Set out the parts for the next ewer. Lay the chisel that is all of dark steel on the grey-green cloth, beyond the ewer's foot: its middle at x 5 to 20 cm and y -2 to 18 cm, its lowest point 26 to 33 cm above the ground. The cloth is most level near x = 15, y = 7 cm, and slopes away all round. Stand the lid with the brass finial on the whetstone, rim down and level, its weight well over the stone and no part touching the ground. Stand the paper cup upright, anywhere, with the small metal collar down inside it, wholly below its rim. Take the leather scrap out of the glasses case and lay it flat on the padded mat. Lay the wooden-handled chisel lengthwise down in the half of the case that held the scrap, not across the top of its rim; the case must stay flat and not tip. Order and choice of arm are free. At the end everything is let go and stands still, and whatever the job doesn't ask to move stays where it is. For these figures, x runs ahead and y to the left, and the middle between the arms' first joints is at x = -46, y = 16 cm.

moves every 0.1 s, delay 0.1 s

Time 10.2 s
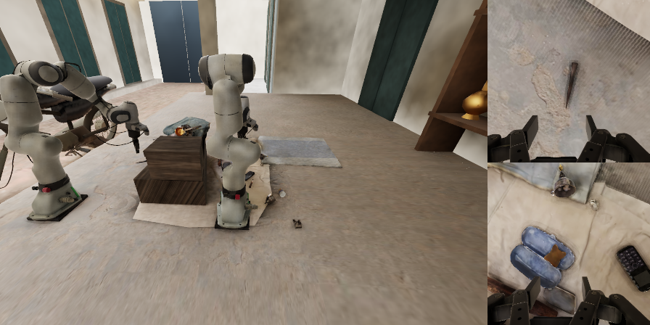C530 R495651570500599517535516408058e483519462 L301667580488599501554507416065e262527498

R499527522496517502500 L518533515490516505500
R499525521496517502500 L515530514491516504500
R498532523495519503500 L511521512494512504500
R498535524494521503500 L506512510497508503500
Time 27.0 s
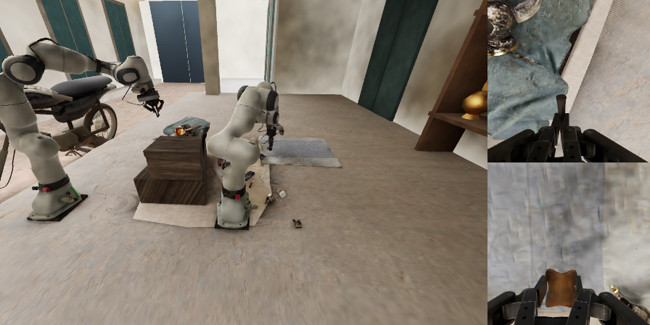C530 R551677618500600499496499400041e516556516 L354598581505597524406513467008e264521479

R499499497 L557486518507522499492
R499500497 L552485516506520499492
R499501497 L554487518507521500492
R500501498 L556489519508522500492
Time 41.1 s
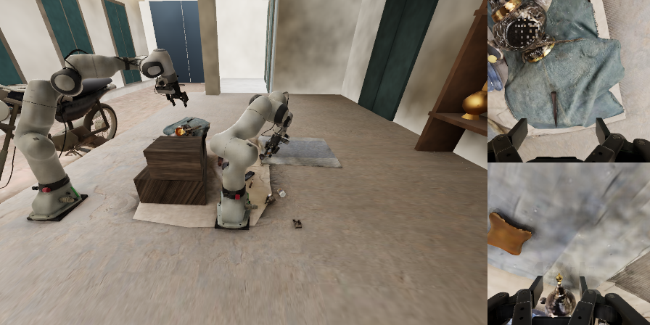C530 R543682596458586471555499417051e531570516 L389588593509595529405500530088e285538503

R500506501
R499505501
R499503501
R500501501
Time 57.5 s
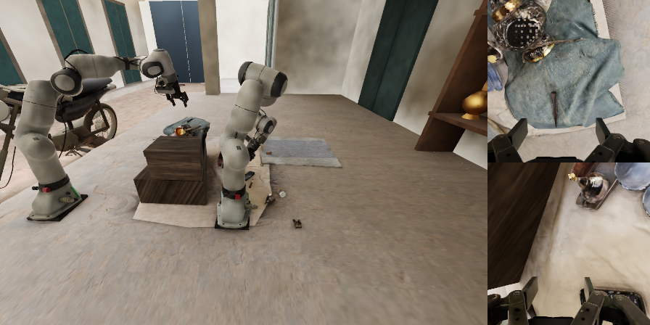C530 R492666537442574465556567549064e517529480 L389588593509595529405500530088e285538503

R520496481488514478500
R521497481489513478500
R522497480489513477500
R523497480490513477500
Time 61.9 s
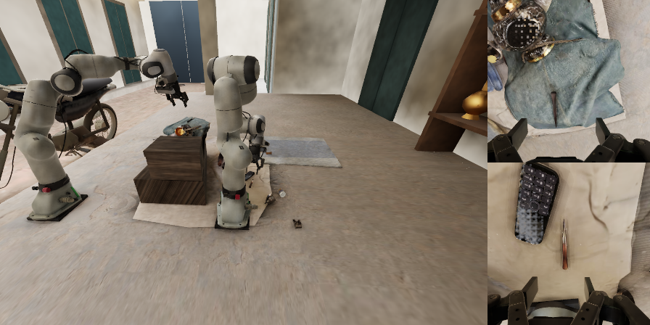C530 R511671513488588454597501477064e488520471 L389588593509595529405500530088e285538503

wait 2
R501513499
R501524498
R501532498
R498535497
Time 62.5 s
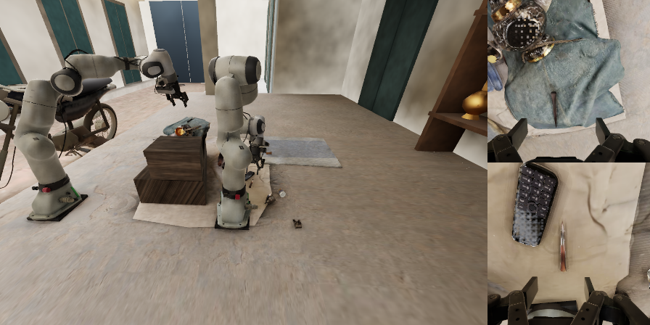C530 R512673513490588454598500479064e491521472 L389588593509595529405500530088e285538503

R496533496500504501500
R496528496500504501500
R497522497
R498517498
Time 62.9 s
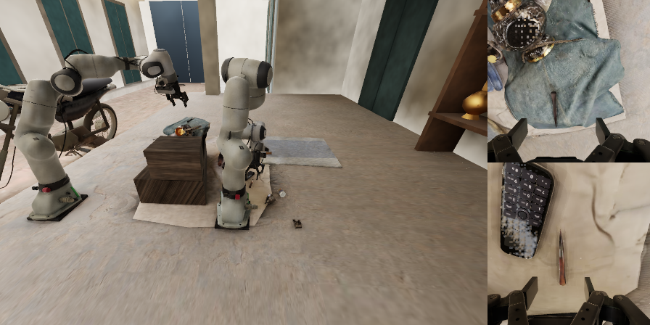C530 R511681511488588454597501477064e502523476 L389588593509595529405500530088e285538503

R499513499
R500512500
R500512500
R499512500
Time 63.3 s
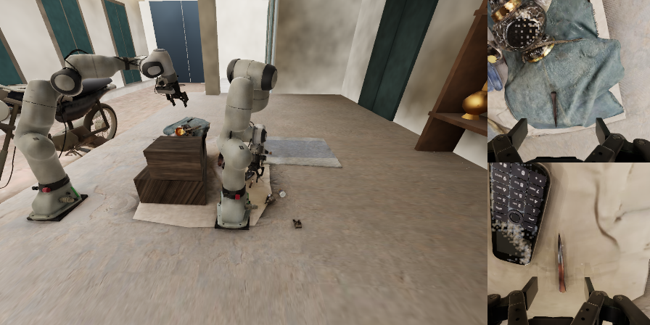C530 R511685510487588454597502477064e507525478 L389588593509595529405500530088e285538503

R498509500
R498507501
R498504502
R499503502
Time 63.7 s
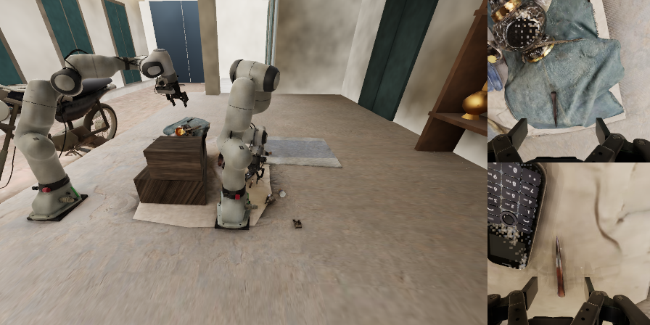C530 R511687510487588454597502476064e510526479 L389588593509595529405500530088e285538503

R499502503
R499502503
R499502502
R499502500
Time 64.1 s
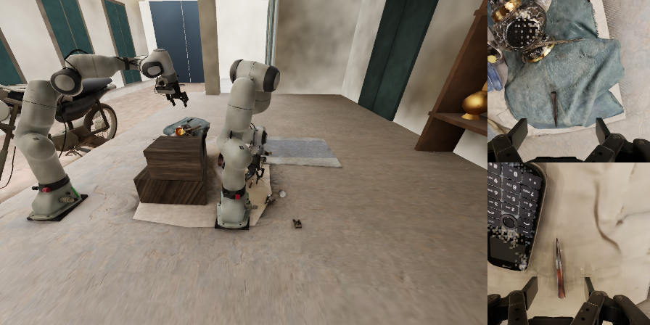C530 R511687510488588454597501476064e510526479 L389588593509595529405500530088e285538503

R499502499
R499501498
R499501498
hold
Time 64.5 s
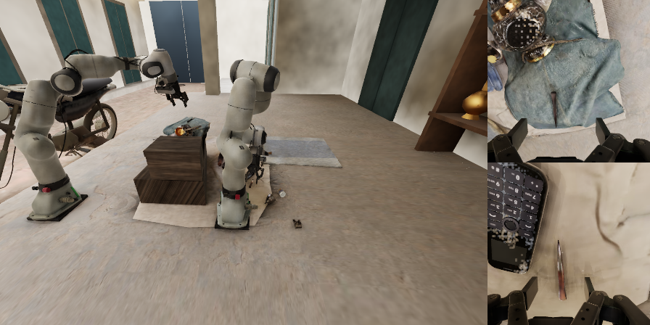C530 R511687511488588454597500476064e510526479 L389588593509595529405500530088e285538503

hold
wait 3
R500500499500499500460
R500499499500499500460
R501499499500500500460
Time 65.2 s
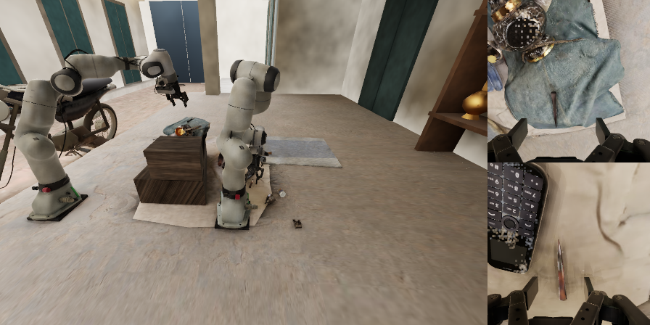C530 R510688510488588454597501476056e510526479 L389588593509595529405500530088e285538503

R501499500500500500460
R501499500500500500468
R501499500500500500478
R500499500500500500492
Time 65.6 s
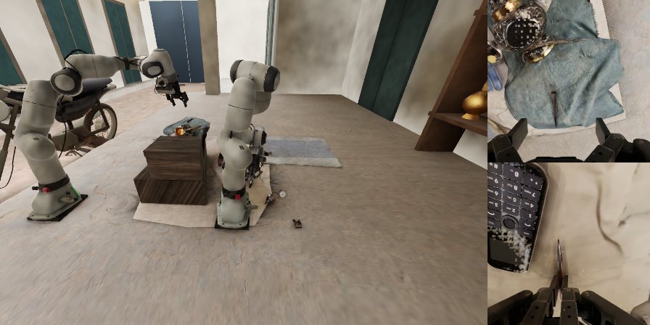C530 R510688510488588454597500476009e510526479 L389588593509595529405500530088e285538503

R500499500500500500492
R500499500500500500492
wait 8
R500477501
R500454503
R500434509
R505422516500498496492
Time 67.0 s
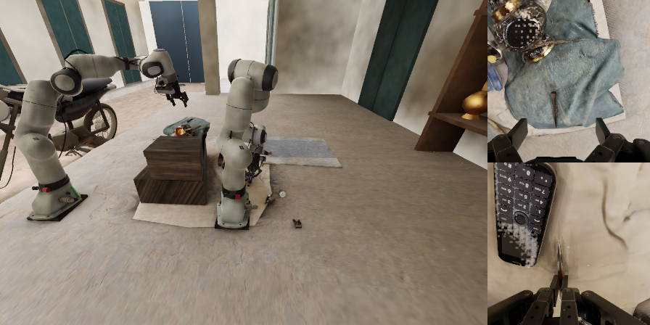C530 R508683511484587454596504474008e505524477 L389588593509595529405500530088e285538503

R504422529500497495492
R499428540501497496492
R492444547
R488459549
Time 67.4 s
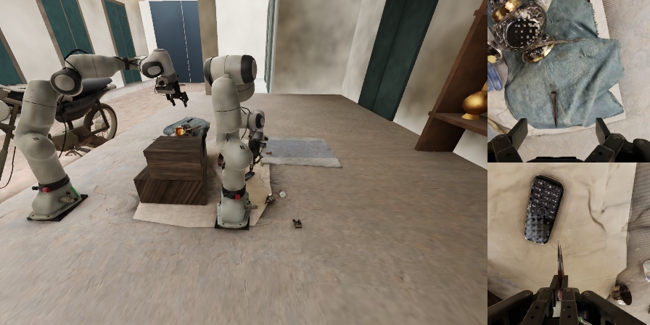C530 R510663519490588454597499476008e485520469 L389588593509595529405500530088e285538503

R486470549
R485478550499503504492
R484484553498503504492
R485488555498503504492
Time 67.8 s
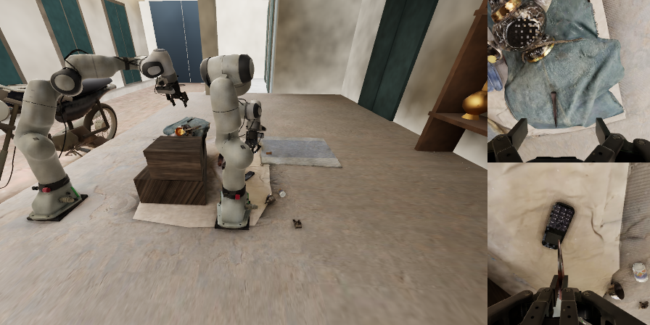C530 R508653531492590456597497478008e483520469 L389588593509595529405500530088e285538503

R487494557497502504492
R489497557497502504492
R489500558497502504492
R490504558497502504492
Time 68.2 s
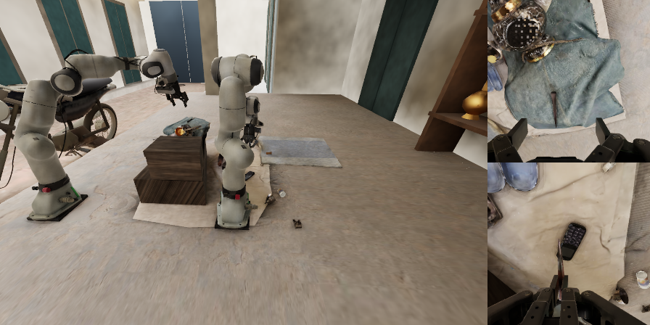C530 R504650545492590457597498477008e493522476 L389588593509595529405500530088e285538503

R491508557497501503492
R493510556496501503492
R494516554496502502492
R495521553496502502492
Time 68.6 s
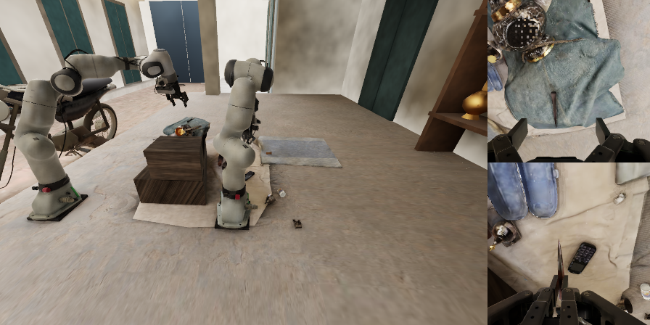C530 R500651560491590457597499478008e505528486 L389588593509595529405500530088e285538503

R495525552496502502492
R496531548496502502492
R497536544497502501492
R499538539497502501492
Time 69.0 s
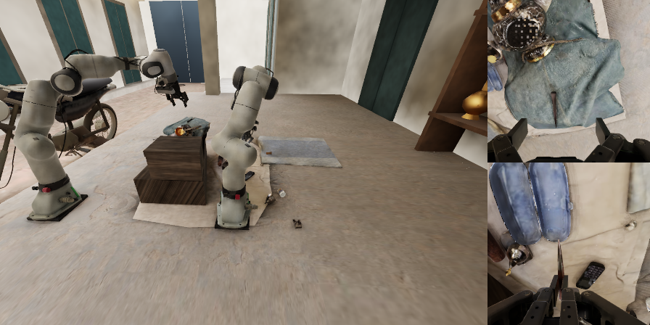C530 R497657573490589456597501478008e512537498 L389588593509595529405500530088e285538503

R501531529497502500492
R502529523497502500492
R504527517497502499492
R505525514498502499492
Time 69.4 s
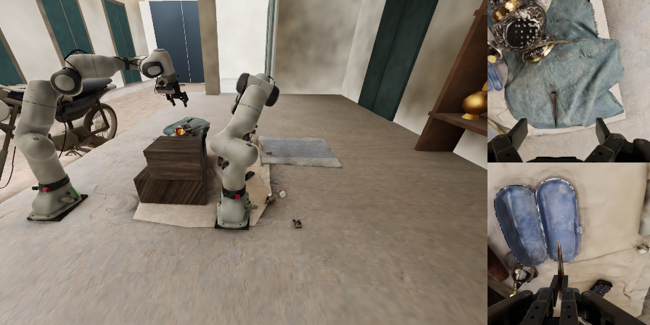C530 R495666580488589456597502477009e515545507 L389588593509595529405500530088e285538503

R504524511498502499492
R504522511
R504520510
R504519510
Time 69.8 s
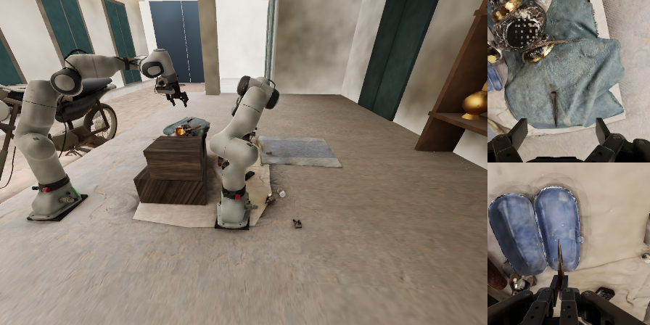C530 R495670582488588455597502477008e516548510 L389588593509595529405500530088e285538503

R504519510
R504519510
R504519509
R504516508
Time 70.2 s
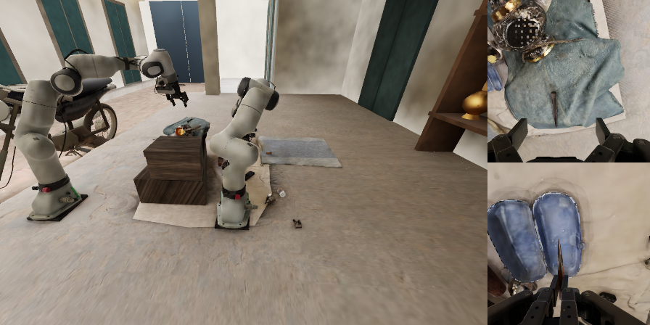C530 R495673583488588455597502477008e516550511 L389588593509595529405500530088e285538503

R504513507
R504511507
R504509507
R503508506
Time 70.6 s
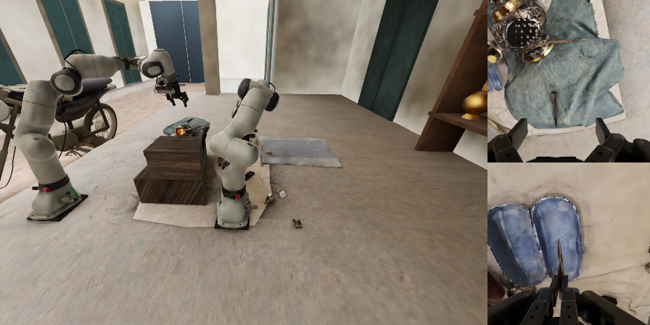C530 R496675584488588455597501477008e517552512 L389588593509595529405500530088e285538503

R502506503
R501504501
hold
R501497498
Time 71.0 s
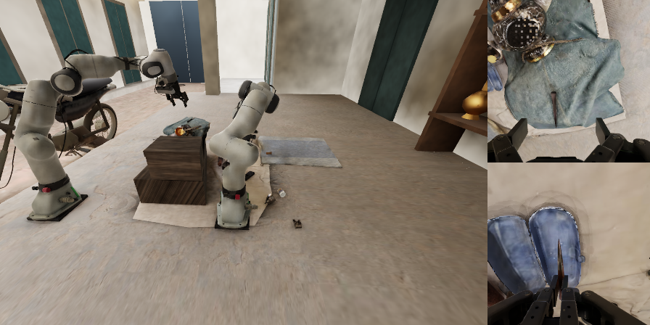C530 R496678585488588455597501475008e517554514 L389588593509595529405500530088e285538503

R500496498
R500496498
R500497498
R500498498
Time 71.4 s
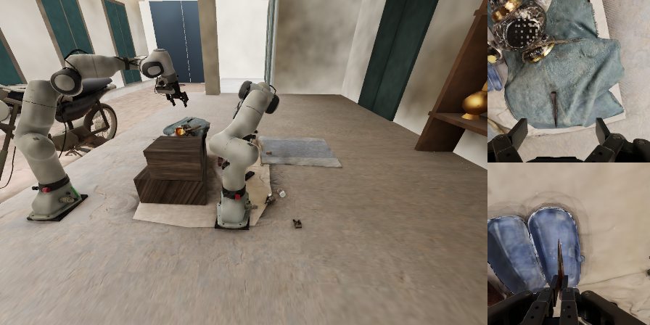C530 R496677585488588454597500475008e517555514 L389588593509595529405500530088e285538503

R501498498
R501498498
R501498498
R502504500500495500492
R503508502500492500492
R502509503500491500492
R500513503500493501492
R500515503500496501492
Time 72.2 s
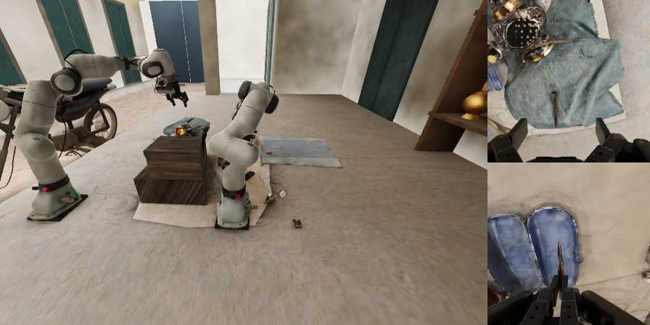C530 R497678585492588454598499480008e517555515 L389588593509595529405500530088e285538503

R500517504500497502492
R500518504500498502492
R499519505501498503492
R499520507501499503492
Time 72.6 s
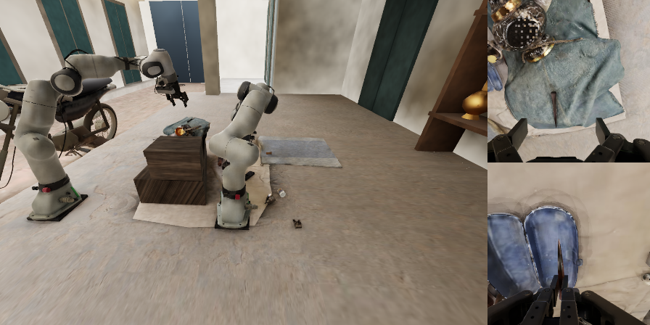C530 R497680584494588452598497482008e516556516 L389588593509595529405500530088e285538503

R499518508501499503492
R499515508501498503492
R498512508501498503492
R498510508502498503492
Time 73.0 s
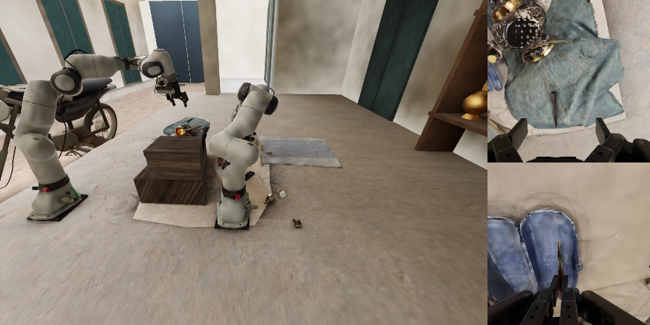C530 R497682584493587452598498482008e516557517 L389588593509595529405500530088e285538503

R498509507502498502492
R499509507502498502492
R499509505
R499507504
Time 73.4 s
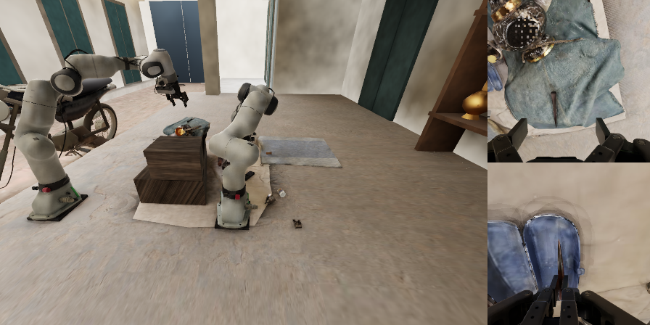C530 R497683585493588453599499483008e516558517 L389588593509595529405500530088e285538503

R499505502
R500501501
hold
R500498500
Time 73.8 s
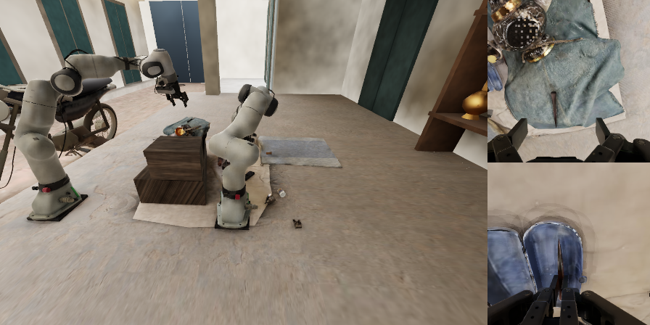C530 R497685586492588453599500484008e517559518 L389588593509595529405500530088e285538503

R500498500
R500498499
R500498499
R501498498
R501498498
R501498498
R501498498
R501498498499501500516
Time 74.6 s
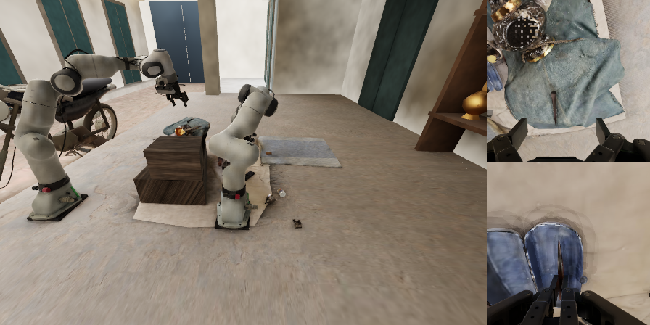C530 R497685586492588454599500484008e517559518 L389588593509595529405500530088e285538503

R501498498499501500516
R501498498499501500516
R500498499499500500506
R500498499
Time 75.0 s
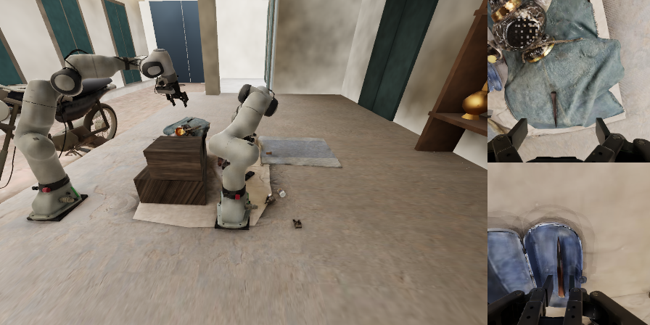C530 R497685586492588453599500484024e517559518 L389588593509595529405500530088e285538503

R500498499
hold
hold
hold
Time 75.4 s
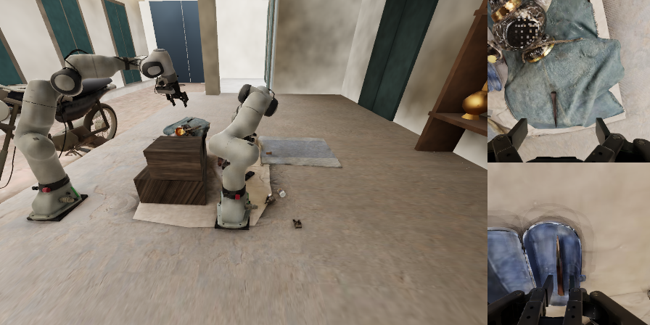C530 R497685586492588453599500484024e517559518 L389588593509595529405500530088e285538503

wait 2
R507481503503500501500
R515463505506499502500
R526462496510499503511
R533467484512499504511
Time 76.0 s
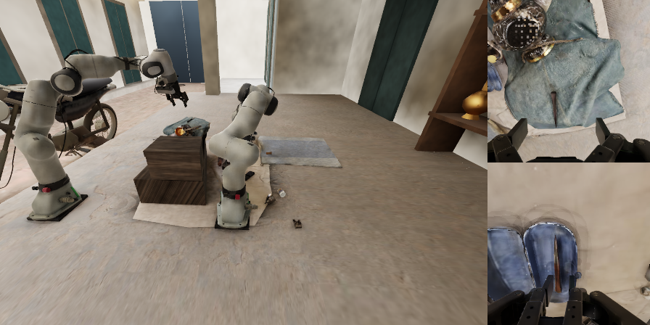C530 R500681588493589455599500485024e517557516 L389588593509595529405500530088e285538503

R536479471513498505511
R525491468510499505500
R522497463510499505508
R519498463511499504507
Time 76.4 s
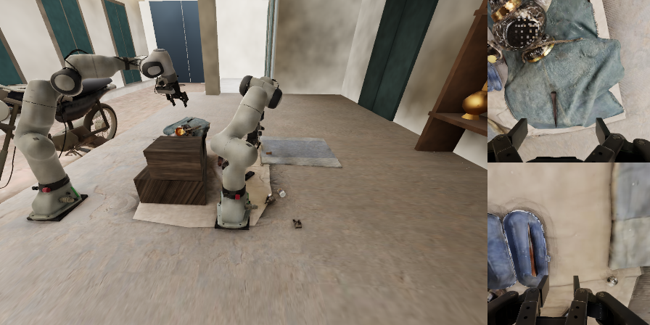C530 R512673585492593465599504487036e519546506 L389588593509595529405500530088e285538503

R521498462512498504507
R516496467510499503500
R517495464511499503507
R517494463512498503507
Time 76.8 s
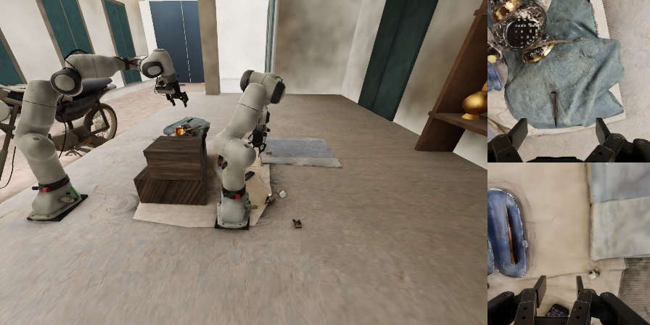C530 R521673576489596474599508490043e520539496 L389588593509595529405500530088e285538503

R520495460513498503506
R516495465510499502500
R517495462510499502506
R516496462511498502506
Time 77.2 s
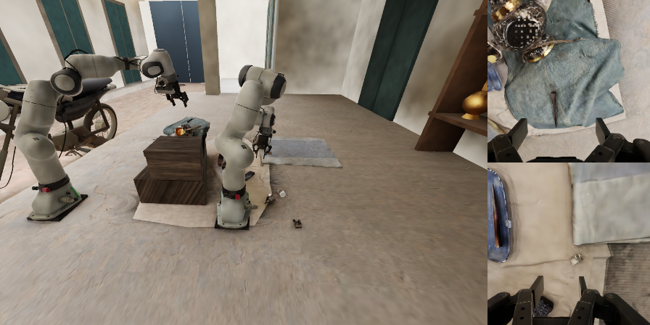C530 R528672568487598483599512493050e518532487 L389588593509595529405500530088e285538503

R518496459513498502506
R515496465511499500500
R516496462510499499500
R516496461511498499500
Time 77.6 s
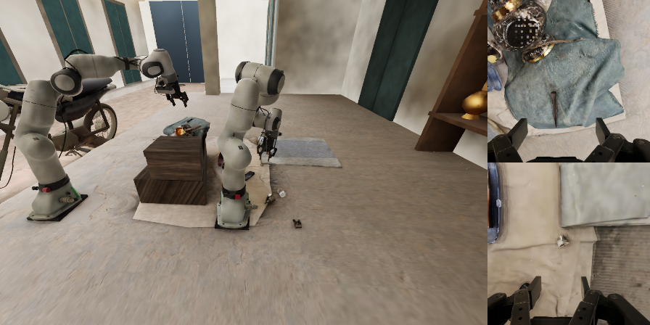C530 R535672558483598493599516497056e515528479 L389588593509595529405500530088e285538503

R517496457512498500500
R515496463510499499500
R517497460509499497500
R516497459510499497500
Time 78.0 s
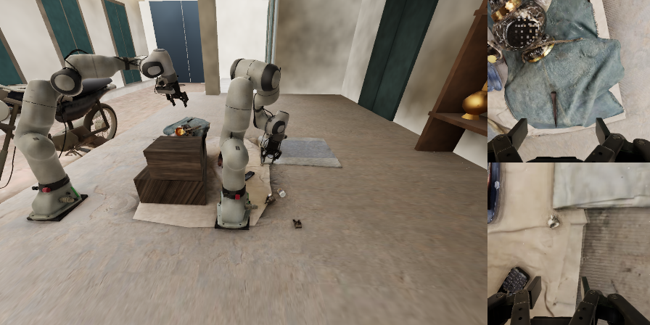C530 R540671548480598503598520501056e509524473 L389588593509595529405500530088e285538503

R516497455511498497500
R514498461508499497500
R516498457508499496500
R516498456508499497500
